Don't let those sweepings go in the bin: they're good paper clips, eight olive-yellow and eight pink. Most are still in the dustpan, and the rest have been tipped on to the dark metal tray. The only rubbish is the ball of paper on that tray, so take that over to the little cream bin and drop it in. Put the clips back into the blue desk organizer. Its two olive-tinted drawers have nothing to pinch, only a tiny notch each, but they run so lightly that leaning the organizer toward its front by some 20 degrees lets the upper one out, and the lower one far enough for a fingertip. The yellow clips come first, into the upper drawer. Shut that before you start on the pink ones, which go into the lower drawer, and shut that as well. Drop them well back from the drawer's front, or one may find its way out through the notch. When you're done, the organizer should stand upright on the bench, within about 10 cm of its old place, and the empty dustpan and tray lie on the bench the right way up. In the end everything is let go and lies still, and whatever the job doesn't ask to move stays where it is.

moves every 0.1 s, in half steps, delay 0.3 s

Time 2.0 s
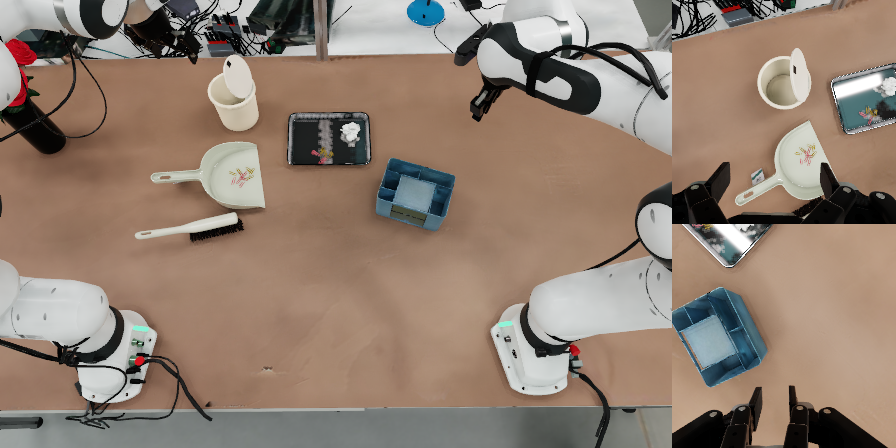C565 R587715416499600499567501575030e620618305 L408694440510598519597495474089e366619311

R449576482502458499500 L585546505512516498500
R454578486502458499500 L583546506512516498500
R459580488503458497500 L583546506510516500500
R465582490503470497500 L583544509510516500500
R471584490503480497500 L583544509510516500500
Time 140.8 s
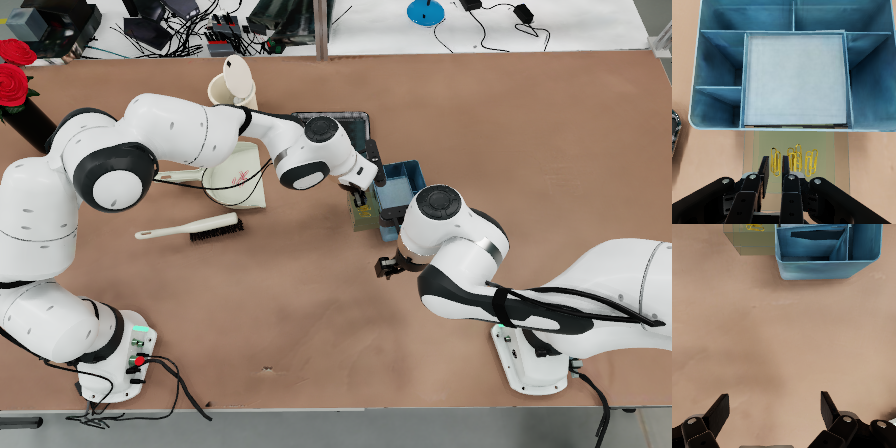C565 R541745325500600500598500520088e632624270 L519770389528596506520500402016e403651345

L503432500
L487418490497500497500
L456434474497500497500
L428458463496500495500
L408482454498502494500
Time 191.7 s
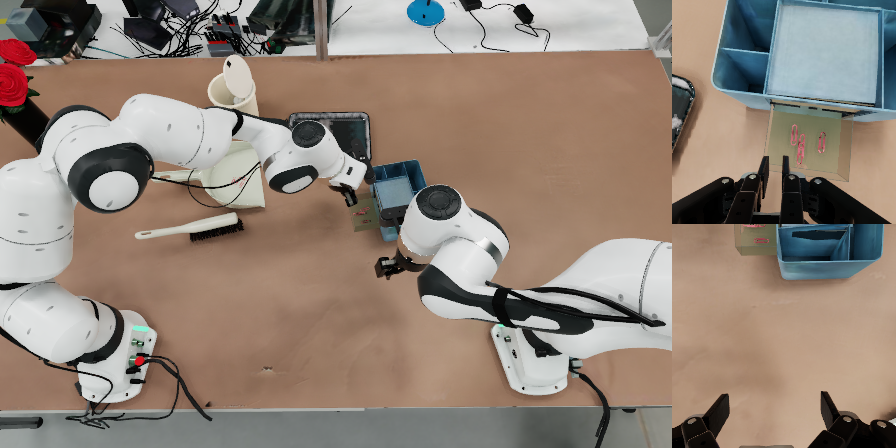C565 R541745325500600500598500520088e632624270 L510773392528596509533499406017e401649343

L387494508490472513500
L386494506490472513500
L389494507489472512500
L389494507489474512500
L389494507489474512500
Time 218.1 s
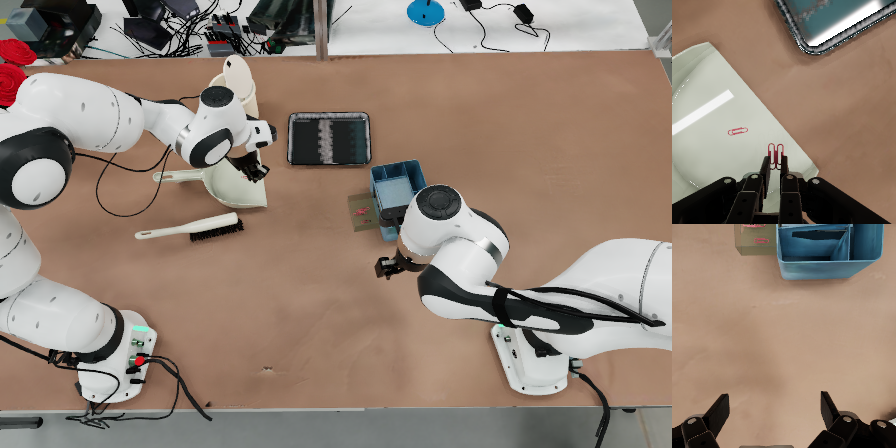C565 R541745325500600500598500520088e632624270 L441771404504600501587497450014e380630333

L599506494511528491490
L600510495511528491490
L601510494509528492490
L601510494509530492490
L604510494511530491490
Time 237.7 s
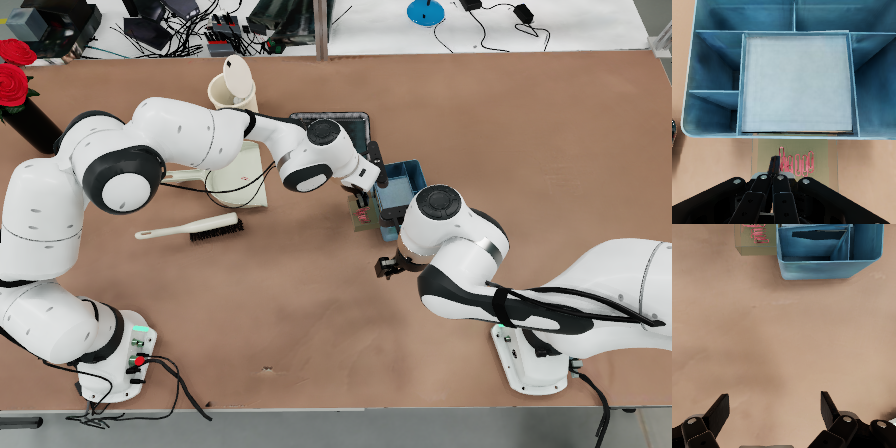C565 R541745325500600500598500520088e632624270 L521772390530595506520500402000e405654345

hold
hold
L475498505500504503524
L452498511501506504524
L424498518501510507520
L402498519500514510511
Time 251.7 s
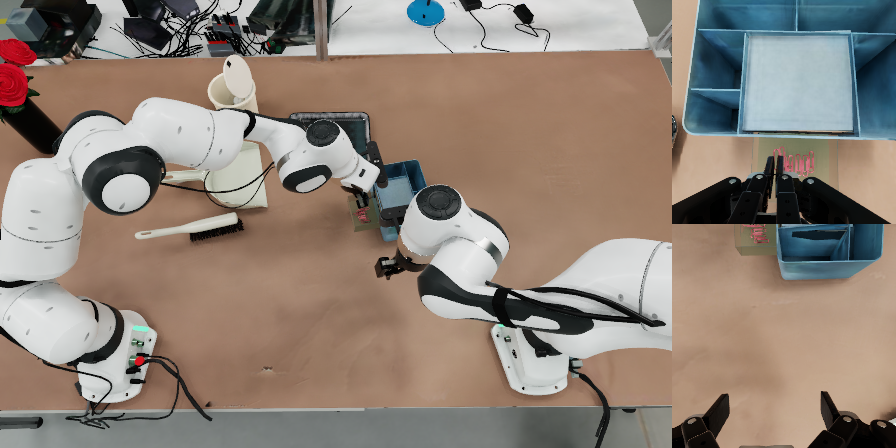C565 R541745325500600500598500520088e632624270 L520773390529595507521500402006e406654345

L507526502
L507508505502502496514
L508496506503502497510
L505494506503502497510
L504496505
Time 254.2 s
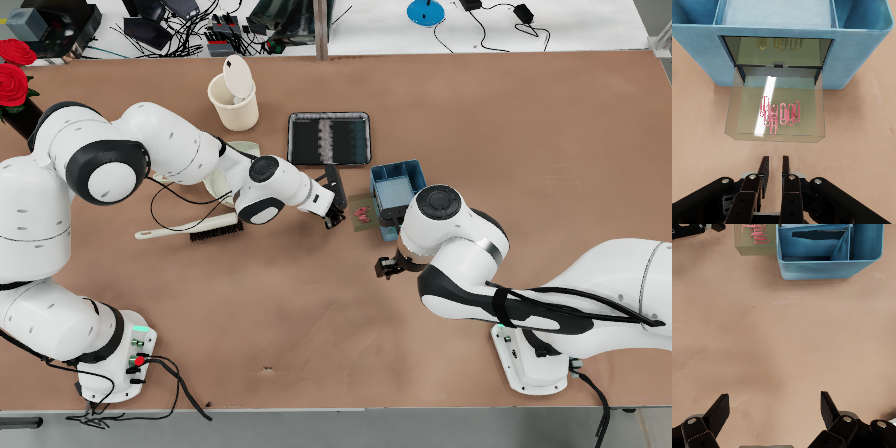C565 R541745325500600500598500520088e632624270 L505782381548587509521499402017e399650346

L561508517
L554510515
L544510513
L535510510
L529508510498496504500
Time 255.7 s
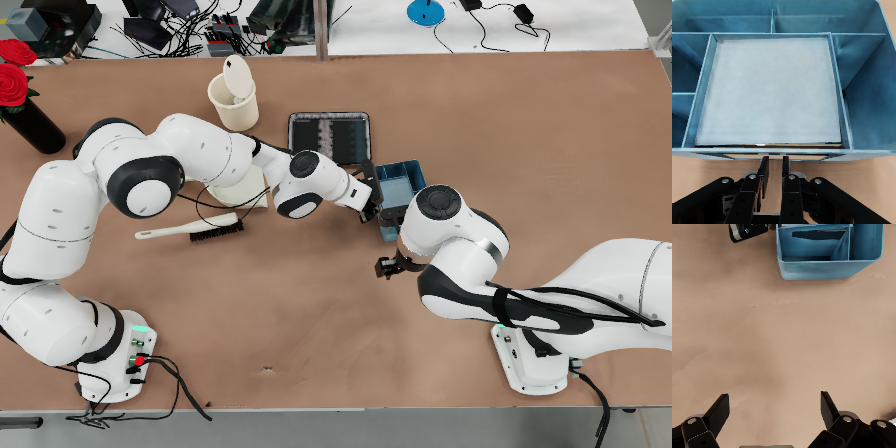C565 R541745325500600500598500520088e632624270 L528782386550586511520501402017e410661346

L502504499
L502504499
L502502496
L502502496
L502500496
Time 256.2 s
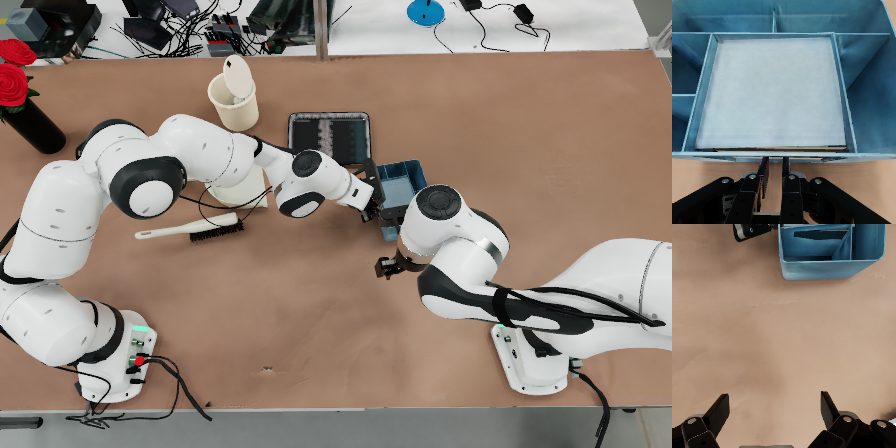C565 R541745325500600500598500520088e632624270 L529782387550586511520501402017e410662347

L502500496
hold
hold
hold
hold
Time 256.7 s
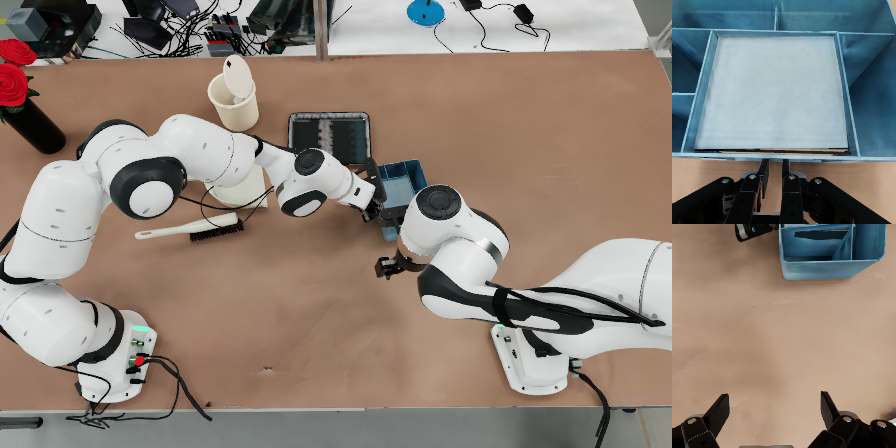C565 R541745325500600500598500520088e632624270 L529783387548587510521499402017e411662347

L480494498
L462486492
L441478489
L425470484
L414456480503500500540
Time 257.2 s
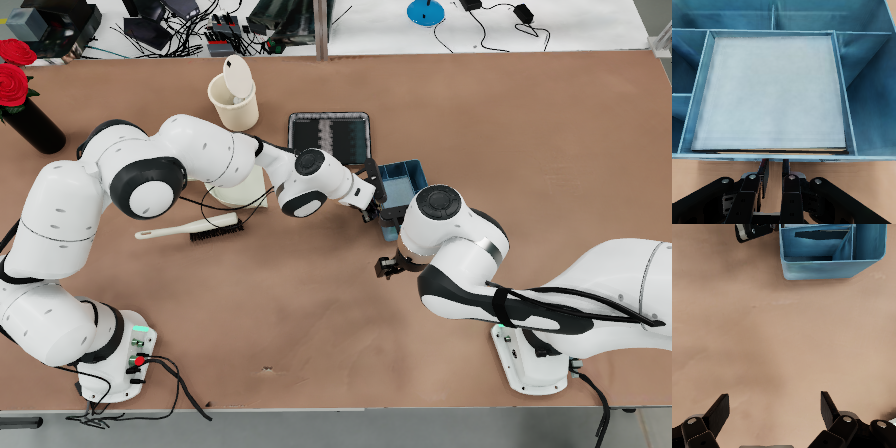C565 R541745325500600500598500520088e632624270 L529783386548587509521499402017e410661347

L410446479503500503540
L403428474501500507540
L400412471500500510540
L389396470498500517540
L379388470499500524539
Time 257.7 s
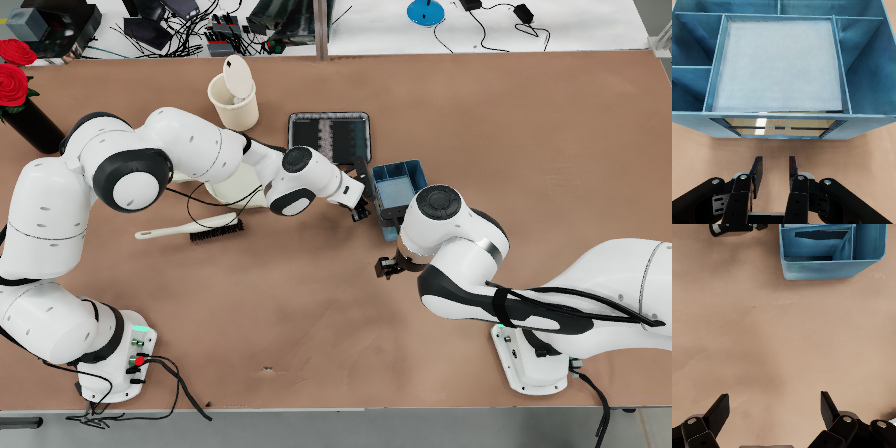C565 R541745325500600500598500520088e632624270 L521779385548587509521498402035e405655347

L385396471501500523529
L393410474502500522519
L414446478503500516510
L435474481502498512500
L452494485501498507500
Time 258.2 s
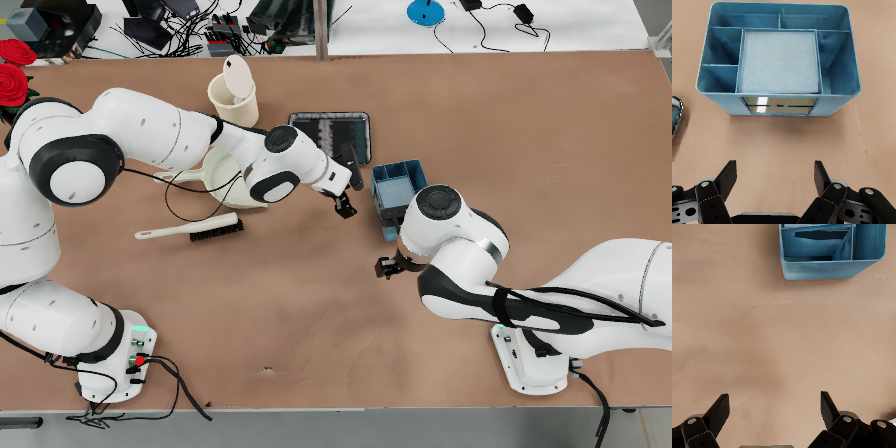C565 R541745325500600500598500520088e632624270 L509762383541591506520498402083e393641342

L461502488
L465502492
L468498496
L475494498
L483492498
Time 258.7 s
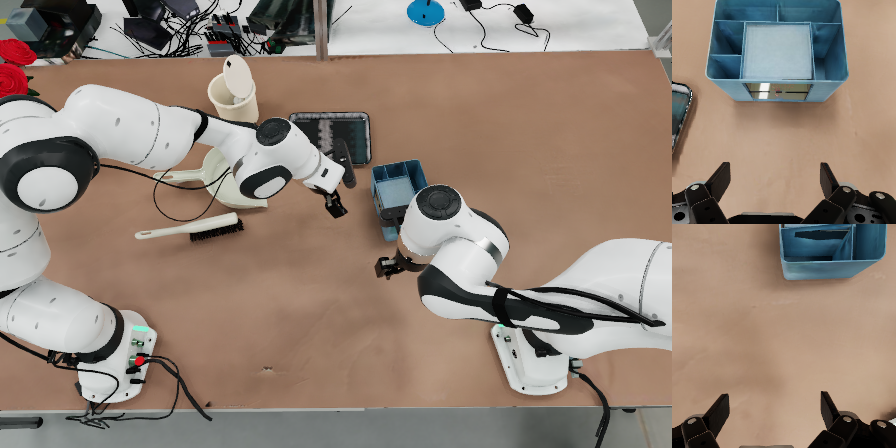C565 R541745325500600500598500520088e632624270 L503757381538593506521498402088e388635337

L490492498
L497496497
hold
L504502502
L505502503
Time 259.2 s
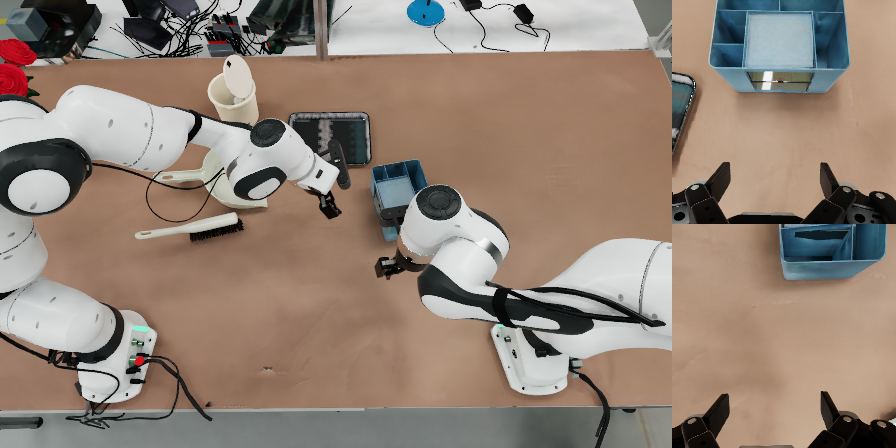C565 R541745325500600500598500520088e632624270 L500757380536593507521499402088e387633335

L505502503
L505502503
L505502503
L505502503
L507502502
L507502502
L507502502
L507502502
L507502502
L506502501
L504502502
L504502502
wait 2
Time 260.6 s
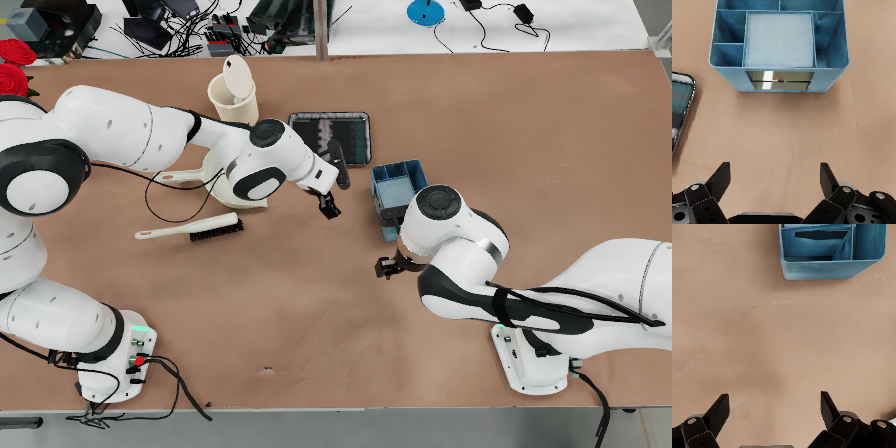C565 R541745325500600500598500520088e632624270 L499756380536593507521499402088e387633335

hold
hold
hold
hold
hold
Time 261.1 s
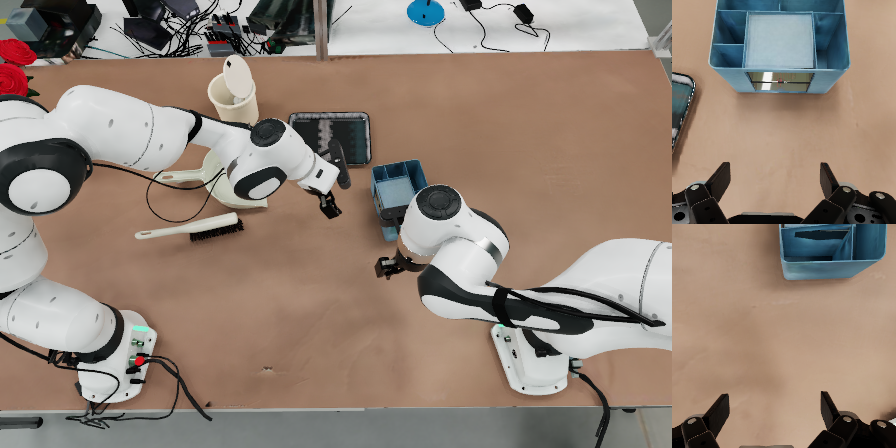C565 R541745325500600500598500520088e632624270 L500757380536593507521499402088e387634335

hold
hold
hold
hold
hold
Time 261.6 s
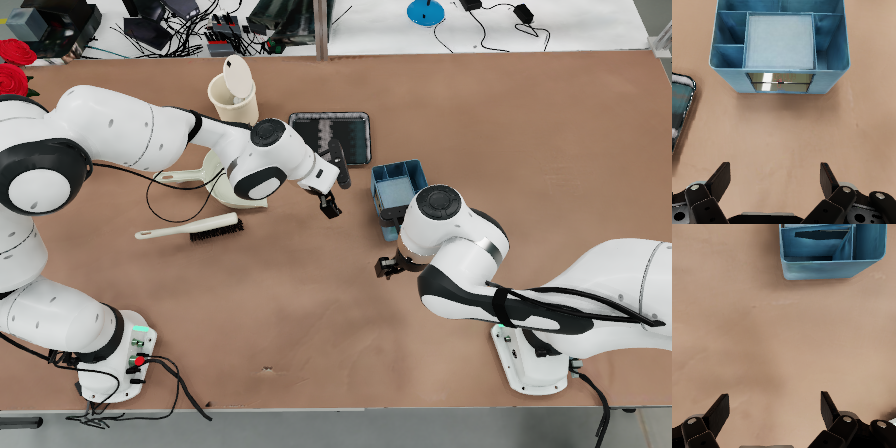C565 R541745325500600500598500520088e632624270 L500757380536593507521499402088e387634335

hold
hold
hold
hold
hold
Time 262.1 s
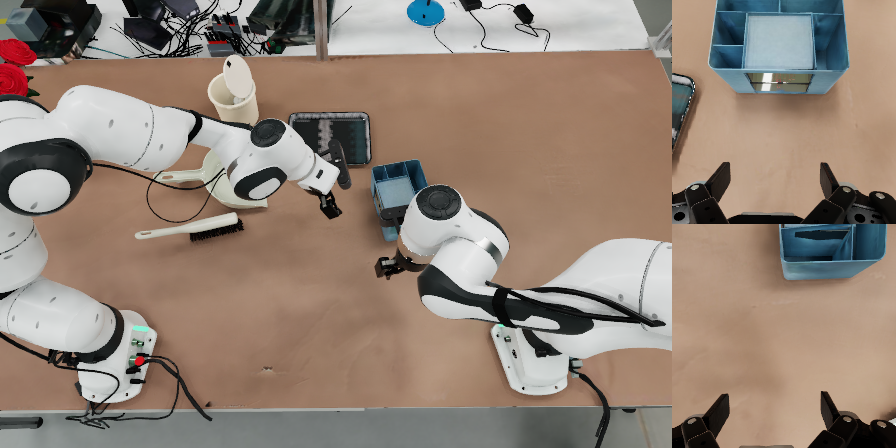C565 R541745325500600500598500520088e632624270 L500757380536593507521499402088e387634335

done
